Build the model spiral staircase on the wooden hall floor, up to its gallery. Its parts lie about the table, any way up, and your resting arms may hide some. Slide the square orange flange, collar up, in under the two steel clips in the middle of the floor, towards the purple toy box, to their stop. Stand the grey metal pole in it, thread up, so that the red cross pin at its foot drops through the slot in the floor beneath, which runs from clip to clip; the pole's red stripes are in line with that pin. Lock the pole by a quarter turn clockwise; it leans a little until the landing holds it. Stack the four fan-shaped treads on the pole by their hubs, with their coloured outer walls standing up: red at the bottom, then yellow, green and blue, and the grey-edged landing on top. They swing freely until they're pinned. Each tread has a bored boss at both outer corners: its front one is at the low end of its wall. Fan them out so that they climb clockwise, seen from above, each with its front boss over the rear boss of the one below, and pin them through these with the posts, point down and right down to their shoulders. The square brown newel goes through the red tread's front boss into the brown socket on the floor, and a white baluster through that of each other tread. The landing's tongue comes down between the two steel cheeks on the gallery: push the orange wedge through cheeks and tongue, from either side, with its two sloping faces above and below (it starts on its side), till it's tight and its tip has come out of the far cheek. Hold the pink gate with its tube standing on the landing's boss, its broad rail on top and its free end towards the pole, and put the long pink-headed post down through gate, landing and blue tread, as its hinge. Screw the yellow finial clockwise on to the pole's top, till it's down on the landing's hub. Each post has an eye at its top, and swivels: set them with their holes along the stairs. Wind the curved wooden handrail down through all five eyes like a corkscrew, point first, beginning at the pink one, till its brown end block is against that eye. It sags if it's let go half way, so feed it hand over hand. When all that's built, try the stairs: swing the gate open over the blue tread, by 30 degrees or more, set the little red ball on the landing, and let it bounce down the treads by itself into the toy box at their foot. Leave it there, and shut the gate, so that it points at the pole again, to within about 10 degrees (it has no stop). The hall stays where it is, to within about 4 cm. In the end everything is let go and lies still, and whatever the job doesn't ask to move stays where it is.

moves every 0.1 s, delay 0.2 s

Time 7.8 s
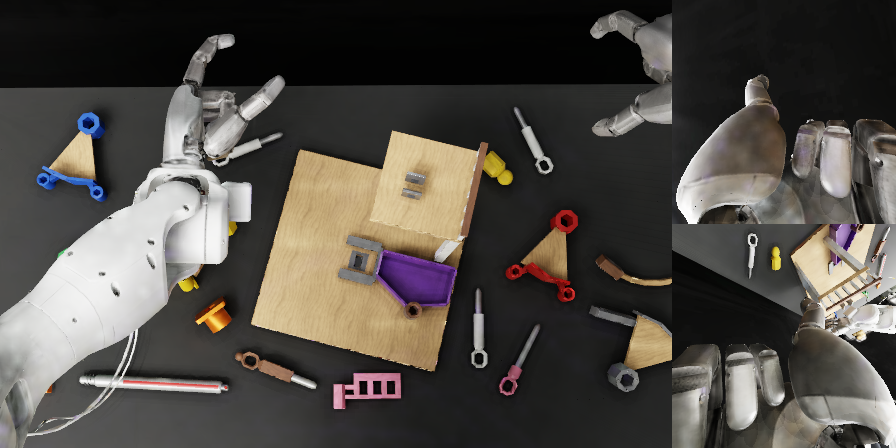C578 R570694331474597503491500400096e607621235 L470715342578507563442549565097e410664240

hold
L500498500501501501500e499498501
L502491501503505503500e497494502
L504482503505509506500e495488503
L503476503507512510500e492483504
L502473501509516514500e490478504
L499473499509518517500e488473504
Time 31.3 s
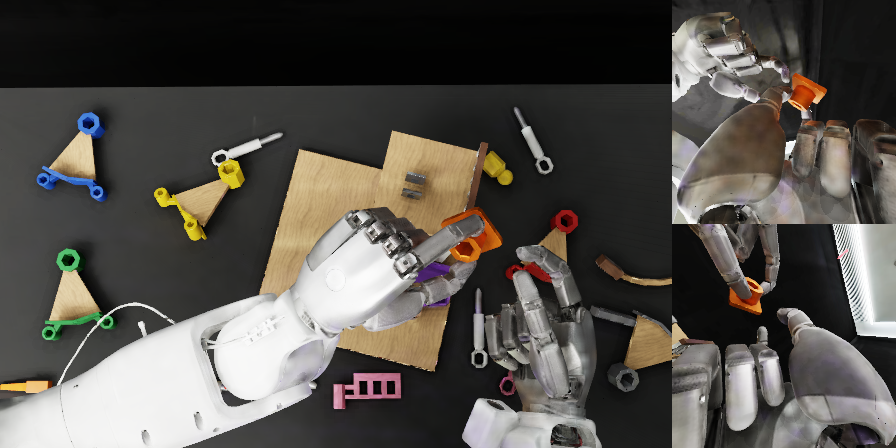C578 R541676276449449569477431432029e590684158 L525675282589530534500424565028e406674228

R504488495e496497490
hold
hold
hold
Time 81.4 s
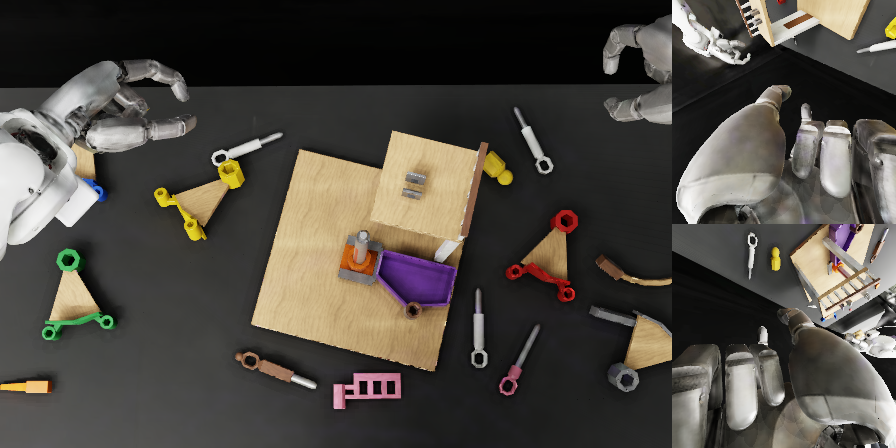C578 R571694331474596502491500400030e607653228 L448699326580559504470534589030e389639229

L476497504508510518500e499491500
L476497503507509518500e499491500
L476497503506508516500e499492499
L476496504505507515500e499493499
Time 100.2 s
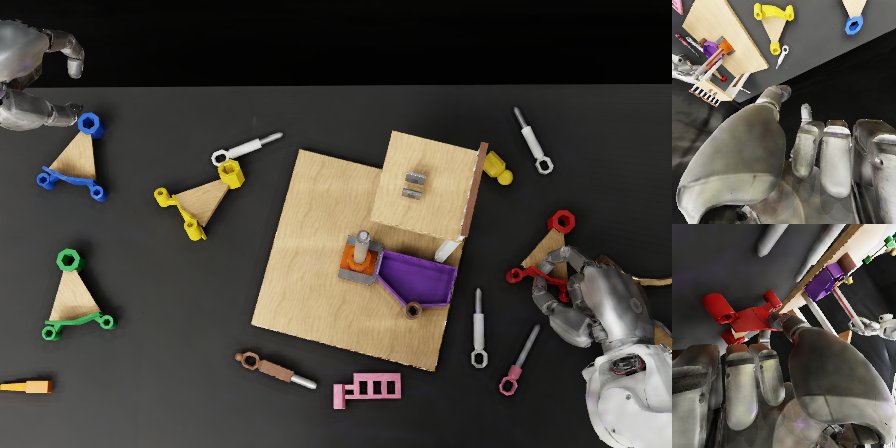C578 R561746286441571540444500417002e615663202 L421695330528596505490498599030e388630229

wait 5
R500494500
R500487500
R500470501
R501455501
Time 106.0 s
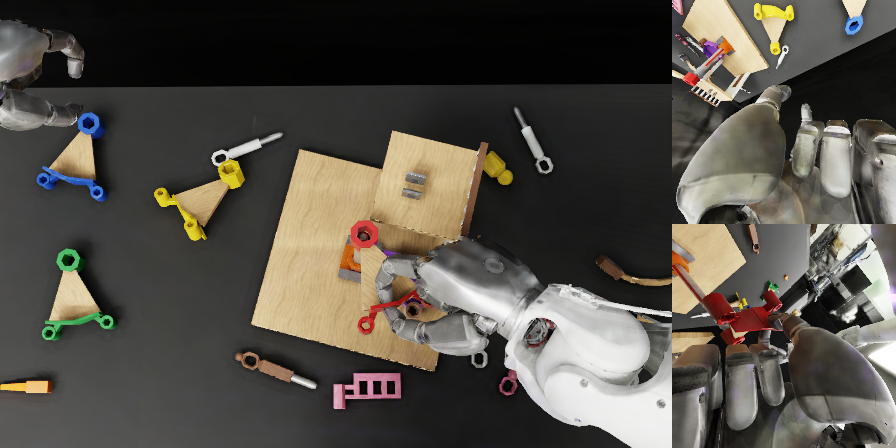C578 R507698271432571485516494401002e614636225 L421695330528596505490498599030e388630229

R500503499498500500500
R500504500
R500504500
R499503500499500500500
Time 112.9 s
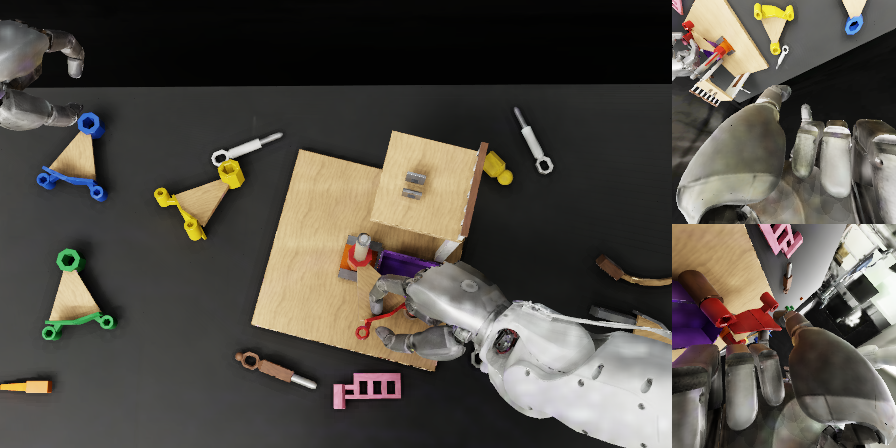C578 R508734270432571483516491402018e605652231 L421695330528596505490498599030e388630229

R517474507
R520465507
R516470507
R510476505
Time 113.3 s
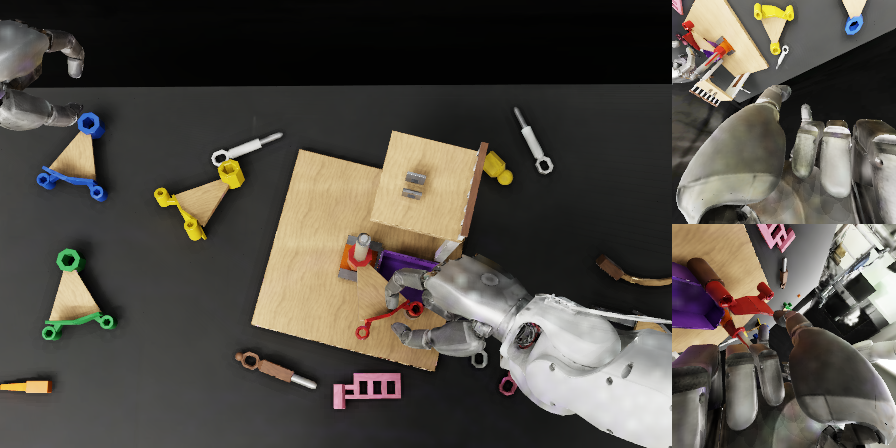C578 R514724271432571482516491402018e609647228 L421695330528596505490498599030e388630229

R504486503
R501496503
hold
hold
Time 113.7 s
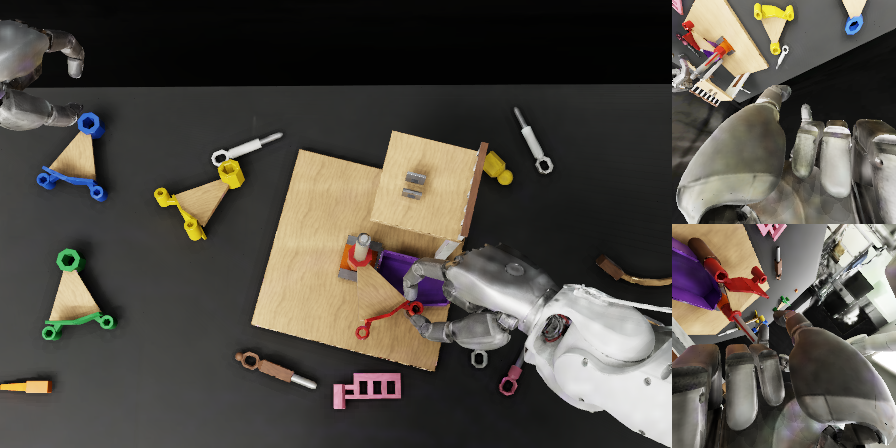C578 R517719272432571483516492402018e613642225 L421695330528596505490498599030e388630229

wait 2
R505492501
R510485501
R518475501
R524467501
R526465502
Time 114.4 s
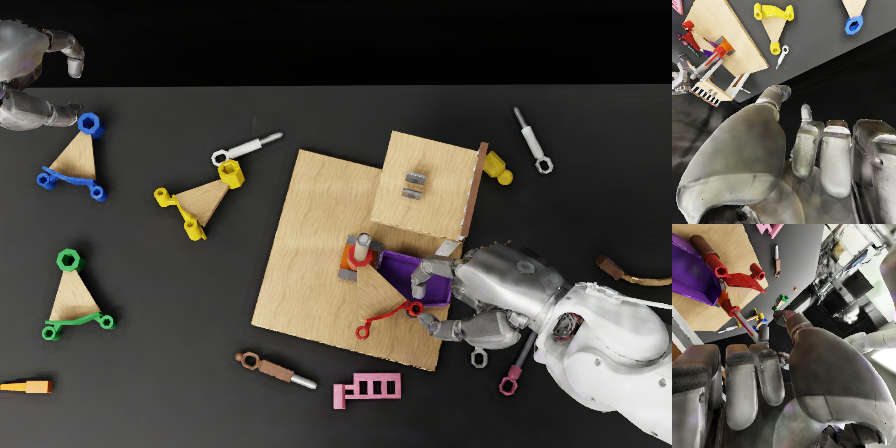C578 R521712272432571483516491402018e616639220 L421695330528596505490498599030e388630229

R526464502
R520472502
R514481502
R506491500
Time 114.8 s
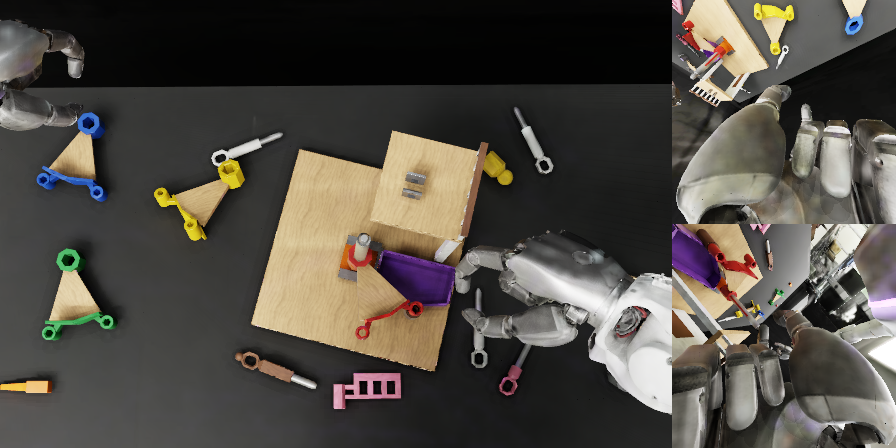C578 R531698273432571483516492402018e622632211 L421695330528596505490498599030e388630229

R501498500
hold
hold
R503493504
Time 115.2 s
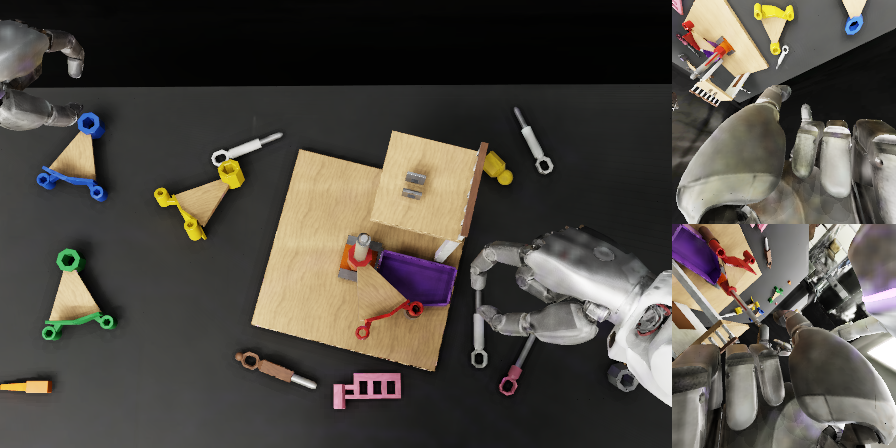C578 R533695273432571483516492402018e623630208 L421695330528596505490498599030e388630229

R505487508
R506483510
R507482510
R504490506
R501497502
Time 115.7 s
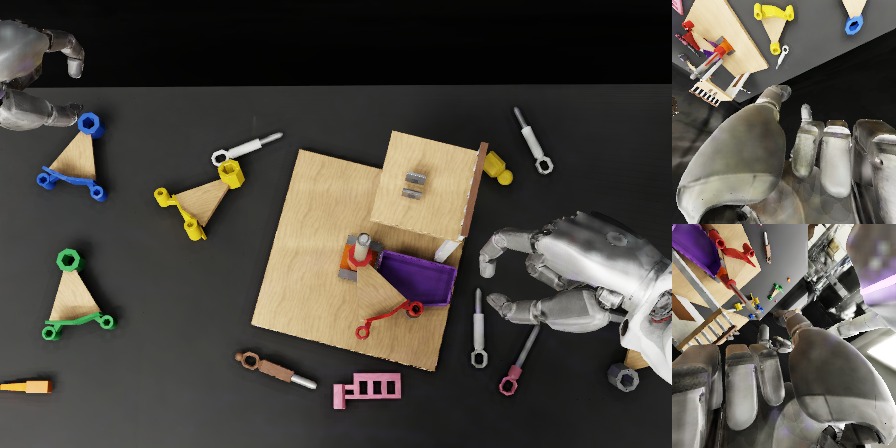C578 R535689277432571483516492402018e624629207 L421695330528596505490498599031e388630229

hold
hold
R503502504501500498500e500500502
R510507517501501495500e498500508
R520512533502503491500e495501516
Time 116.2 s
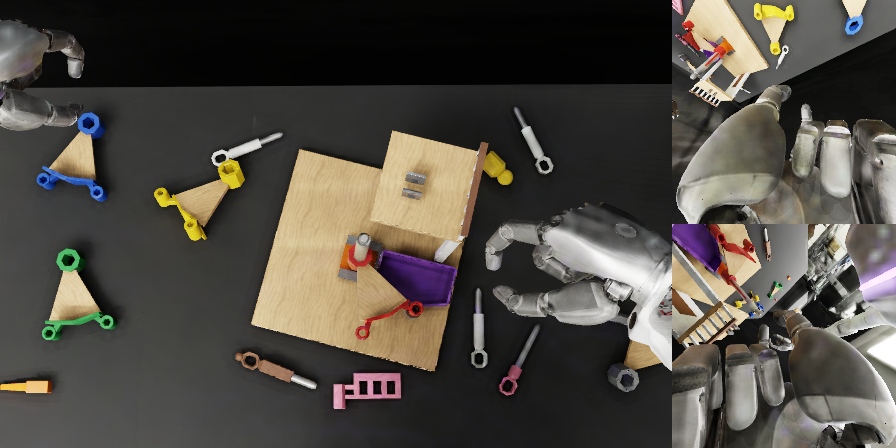C578 R536689278433572484516492402018e623629208 L421695330528596505490498599031e388630229

R528515546503504487500e492501522
R533514555503504485500e489501527
R536510560504505484500e486501529
R538506561504506484500e484500529
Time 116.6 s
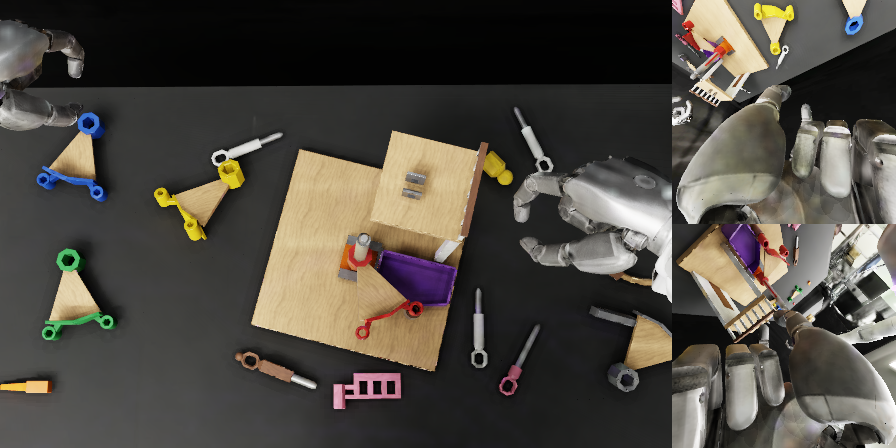C578 R550695300449585491507494400018e619629217 L421695330528596505490498599031e388630229

R536501558503507485500e483500528
R532496552503507486500e483500525
R528494542502507489500e485499521
R521495530501506492500e488499515
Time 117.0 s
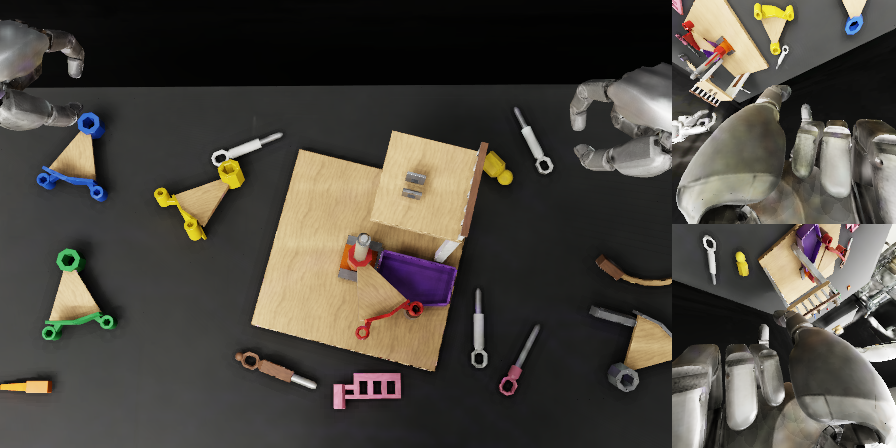C578 R566696324468595500495498400018e613629228 L421695330528596505490498599031e388630229

R511496518501503495500e493500509
R503498506e497500503
hold
hold
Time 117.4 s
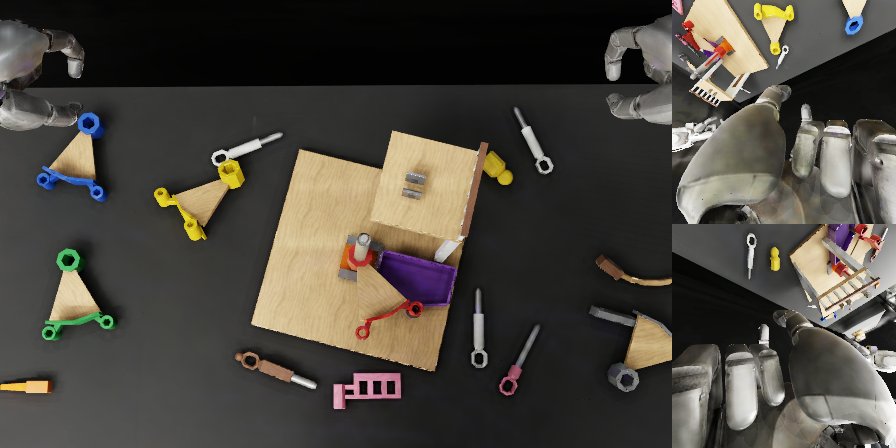C578 R570694331474597502491500400018e610629232 L421695330528596505490498599031e388630228

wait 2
L502494497
L505487493
L505483491
L505482490
L503489494
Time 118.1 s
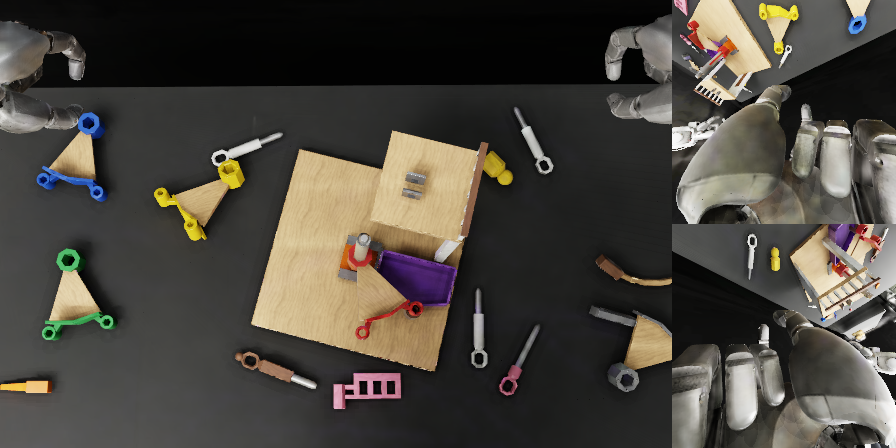C578 R570694331474597502491500400018e610629232 L423690327528596504490499599031e386629226

L500497499
hold
hold
L502503499500501500500e500501501
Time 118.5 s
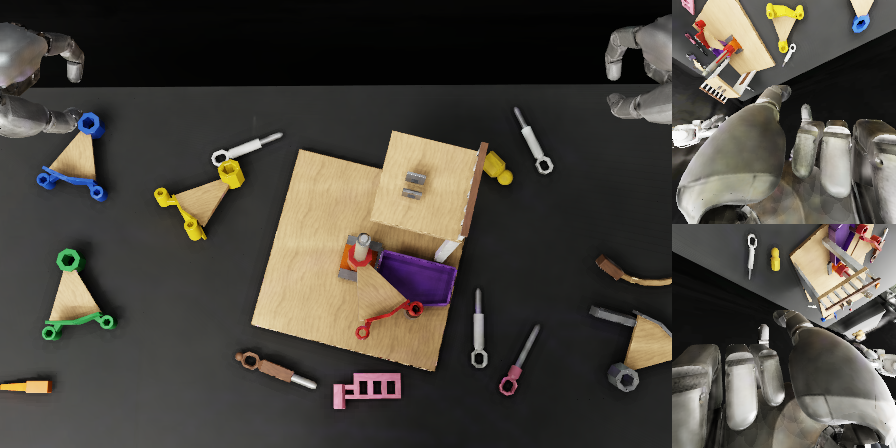C578 R570694331474597502491500400018e610629232 L423688326528596505490498599031e385629224

L506513495499502500500e500505501
L512526490499504500500e500511501
L518538484499506500500e500515500
L523547476498508499500e500519499
L527553469498509498500e500523497
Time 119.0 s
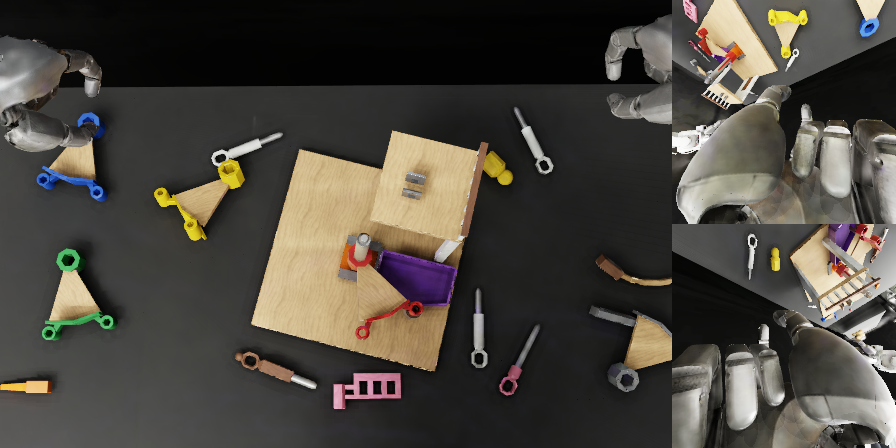C578 R570694331474597502491500400018e610629232 L430701321529596501497500600031e385634224

L530556462498510497500e500525495
L532556455498510496500e500525492
L533554449498510495500e500526489
L533549444498511494500e500525487
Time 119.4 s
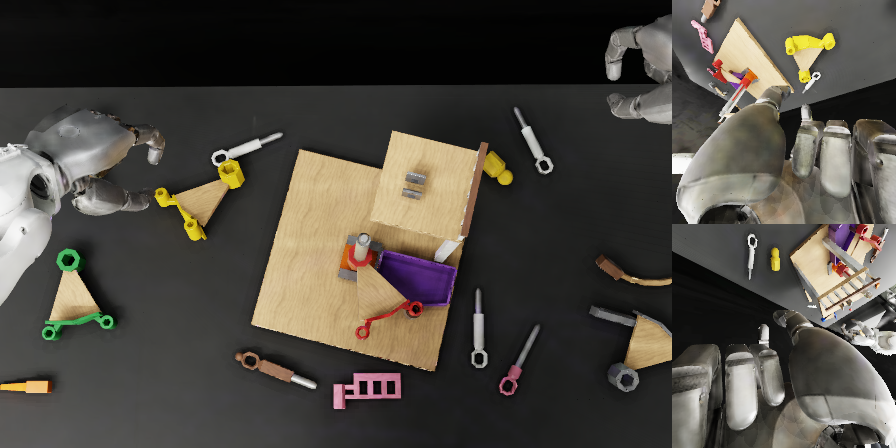C578 R570694331474597502491500400018e610629232 L441721306532595495510501599031e385643222

L533543441498510494500e499523485
L531536441499509493500e499521484
L528529443499508492500e499518483
L525522446499507493500e499515483
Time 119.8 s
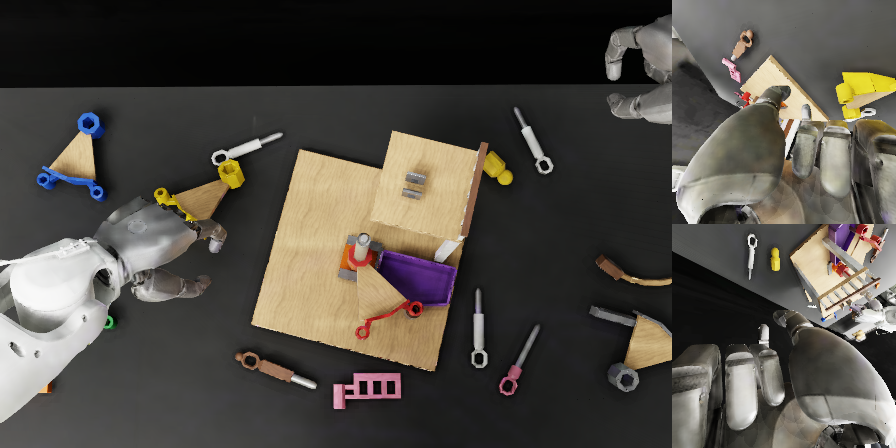C578 R570694331474597502491500400018e610629232 L456740282540591489526501597031e385653216

L522516452499506494500e499512485
L517511461499504494500e500509487
L512507471499503495500e500506490
L507504483500502498500e500503494
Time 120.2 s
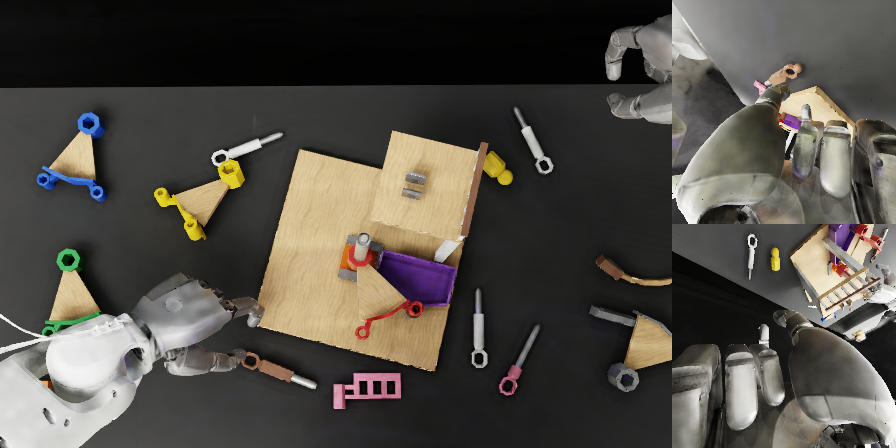C578 R570694331474597502491500400018e610629232 L465747262548586484534499594031e385658210

L503501494e500501498
hold
hold
hold
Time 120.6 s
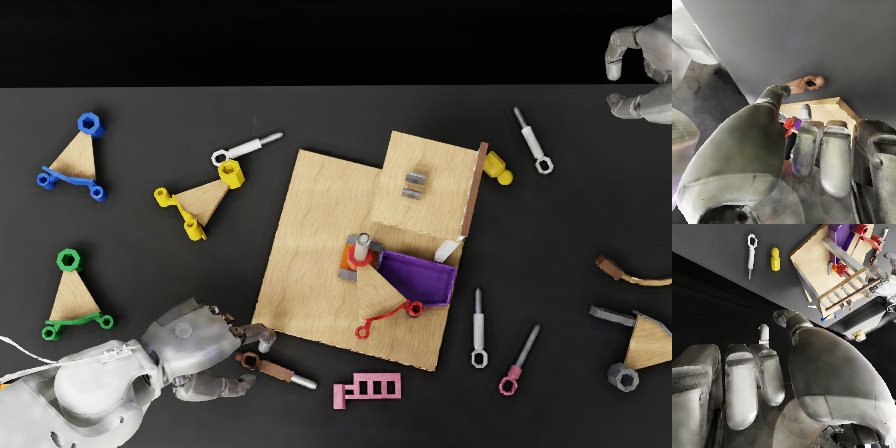C578 R571694331474597502491500400018e610629232 L467748257549585483536498593031e384659208

hold
L500501500500500500507
L501502500500500500507
L502503500
L502503499499500500496
L501503499
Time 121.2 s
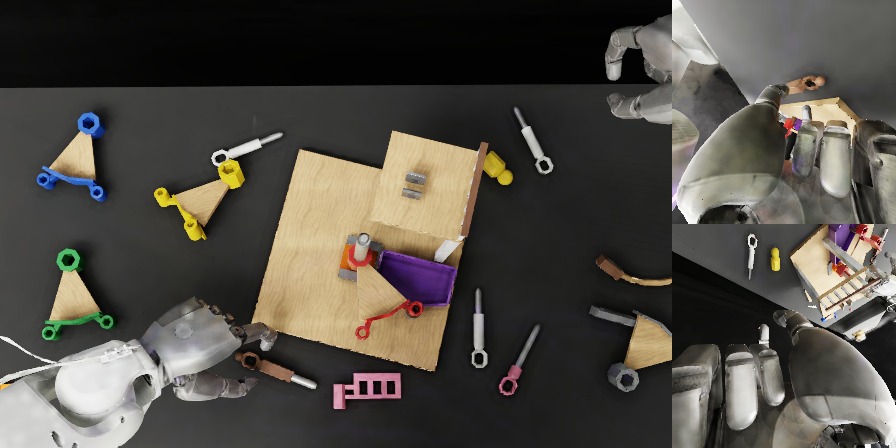C578 R571694331474597502491500400018e610629232 L467749257549585483536498593036e385660208

L501504499
L502504499
L502503499
L502503499500499499495
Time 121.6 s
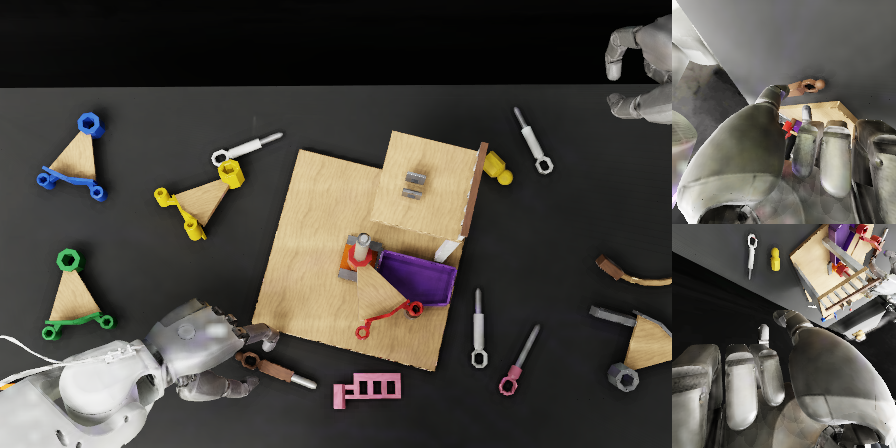C578 R571694331474597502491500400018e610629232 L468750257549585482536499593035e385661209

L502503500500499499495
L501503500
L501503499
L502503499
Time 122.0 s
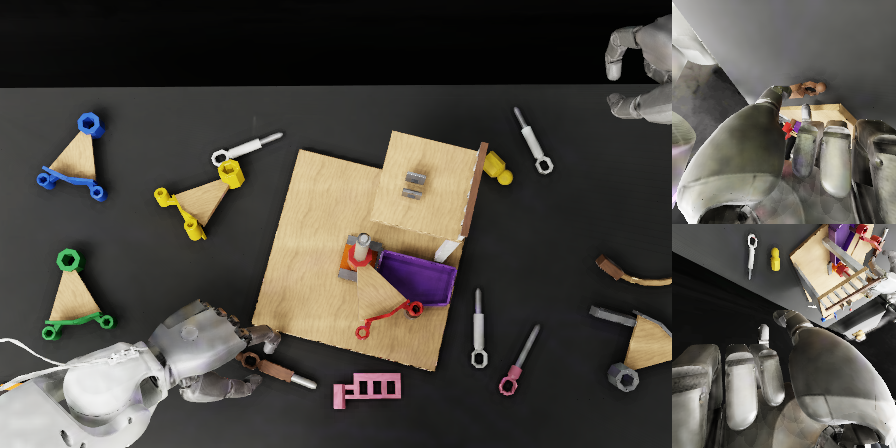C578 R571694331474597502491500400018e610629232 L468751257550585483535498594029e386662209

L502503499500500500495
L502503499500500500495
L501503499
L501503500
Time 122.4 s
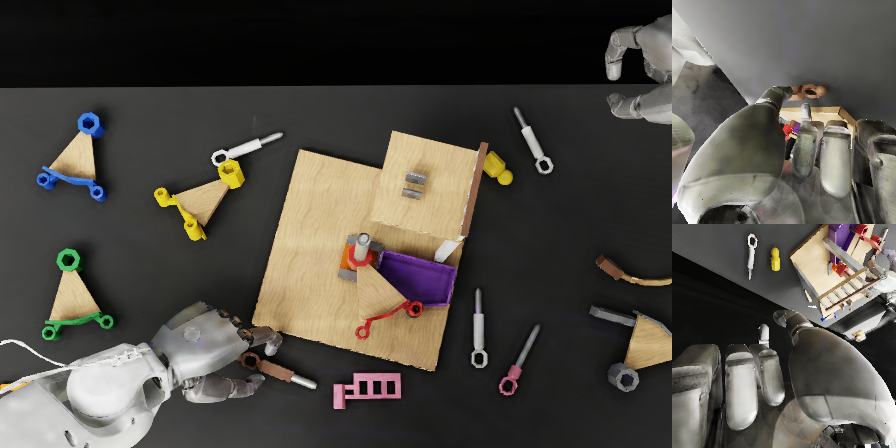C578 R571694331474597502491500400018e610629232 L469752257550585483535498594023e386663209

L501503500
L502503499
L502503499
L502503499
